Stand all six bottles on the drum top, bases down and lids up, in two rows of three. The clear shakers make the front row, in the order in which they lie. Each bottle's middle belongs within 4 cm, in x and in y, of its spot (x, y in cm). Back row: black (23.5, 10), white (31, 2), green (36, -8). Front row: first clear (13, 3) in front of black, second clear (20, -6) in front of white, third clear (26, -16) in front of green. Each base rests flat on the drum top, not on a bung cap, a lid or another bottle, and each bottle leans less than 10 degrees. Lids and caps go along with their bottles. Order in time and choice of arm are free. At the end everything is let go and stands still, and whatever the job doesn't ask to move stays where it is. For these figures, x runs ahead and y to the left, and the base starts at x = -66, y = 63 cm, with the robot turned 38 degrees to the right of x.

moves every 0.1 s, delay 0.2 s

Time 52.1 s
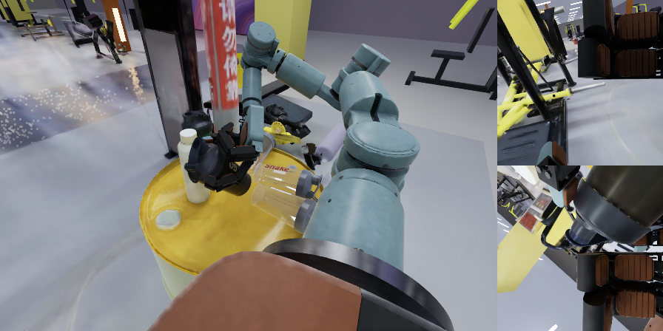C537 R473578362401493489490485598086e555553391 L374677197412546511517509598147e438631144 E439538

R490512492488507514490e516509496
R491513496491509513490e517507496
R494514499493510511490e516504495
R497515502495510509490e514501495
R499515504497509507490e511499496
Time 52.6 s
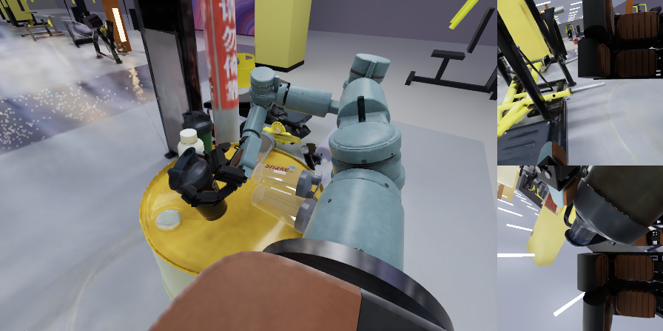C537 R466583357407463505503505600086e563558389 L374677197412546511517509598147e438631144 E439538

R500513503499508504490e509499497
R500508502500505502490e506499498
R501503501e501500500
hold
hold
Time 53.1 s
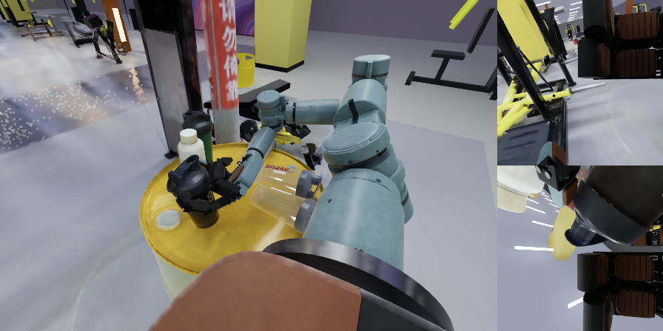C537 R465589358413454519516509598086e568558388 L374677197412546511517509598147e438631144 E439538

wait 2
R499501500499500501490e499501501
R498505500499501504490e497504501
R497512501499504507490e497506501
R497518503499505508490e496509501
R499520503499506507490e496510501
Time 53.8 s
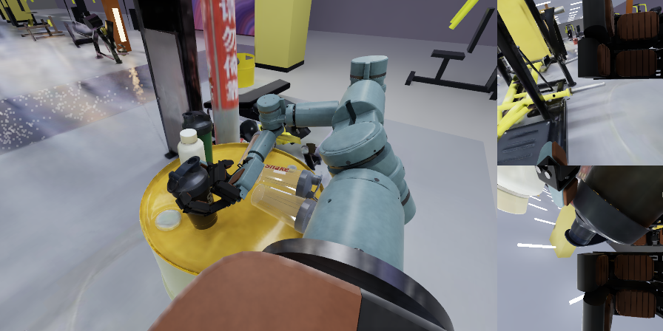C537 R465590358416449520517511598086e568559388 L374677197412546511517509598147e438631144 E439538

R500519503500506505490e498508501
R501514502500503503490e499506500
R501505500e499503500
hold
hold
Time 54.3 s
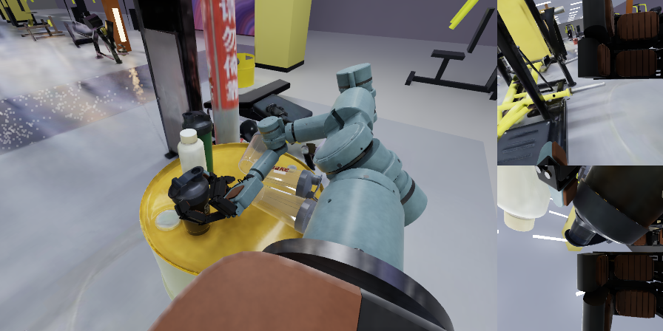C537 R464598360425440527524513596086e566562388 L374677197412546511517509598147e438631144 E439538

hold
hold
R500501500500500500540
R500501500500500500540
R500500500500500500531
hold
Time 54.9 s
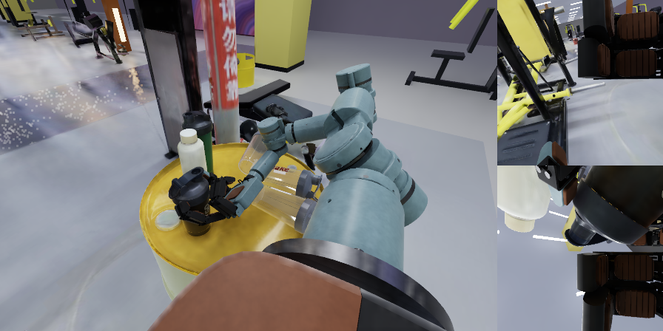C537 R464598359425440527524513596099e566563388 L374677197412546511517509598147e438631144 E439538

hold
hold
R504491501e505493499
R514471501e517477494
R524452498e529463487
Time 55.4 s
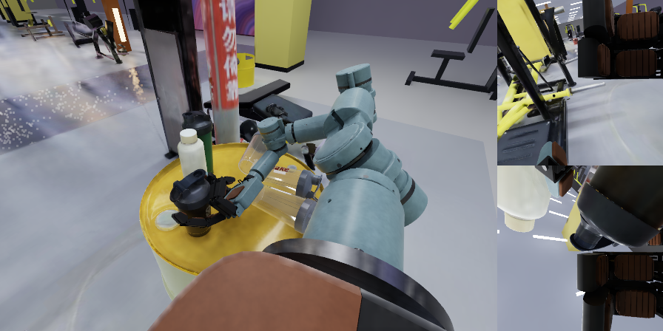C537 R464597360425440527524513596115e568561388 L374677197412546511517509598147e438631144 E439538

R530446493e534458480
R529454490e531464477
R519472492e521478482
R507489497e508492493
R501498500
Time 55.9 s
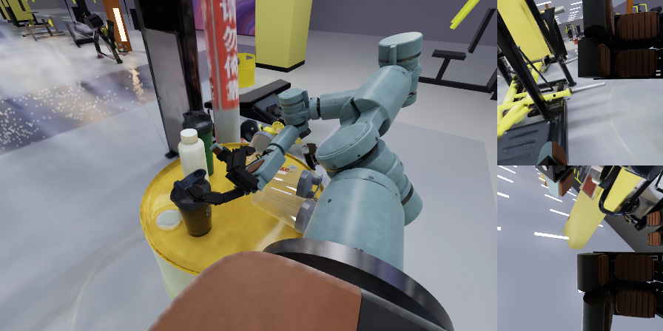C537 R477575357425440528525514596115e580546381 L374677197412546511517509598147e438631144 E439538

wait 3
Re501499499
R501502501499500497500e501498499
R503504502498501494500e503497497
R504505502497501492500e504496496
R505507502496501490500e504495496
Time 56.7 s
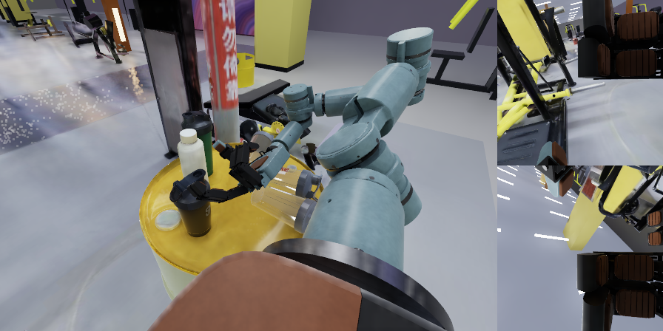C537 R478574357423443529525514596115e582543379 L374677197412546511517509598147e438631144 E439538

R506509503496502488500e505494494
R508510504495502486500e506494493
R511511504494502485500e507493493
R513513504494503484500e507492491
R515515504494504482500e508492490
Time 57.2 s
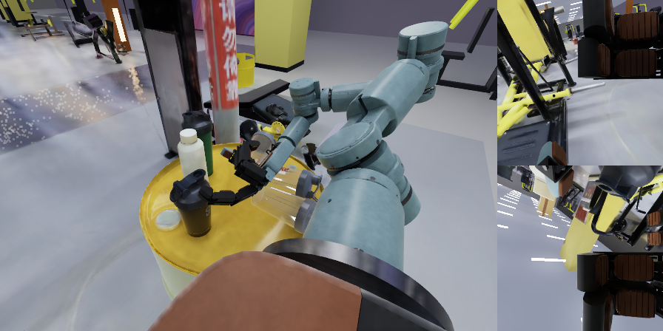C537 R482579358413466536532516593115e585540376 L374677197412546511517509598147e438631144 E439538

R517515503494504480500e508492489
R519515503493505480500e508492489
R522515503493506480500e508492488
R525515502493506479500e508492488
R527515502493506479500e508492487
